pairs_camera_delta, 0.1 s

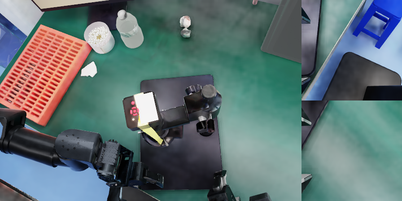R 234 255 737, 42 -18 89, 43 90 -2, 79. L -1 268 792, 52 53 67, -84 20 50, 85. Camera 850, -19 -32 -93

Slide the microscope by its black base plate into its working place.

R: position x=-19 y=+0 z=+16 rotation rx=-1.7 ry=+0.0 rz=+8.2 grip=+1 | L: grip=-5
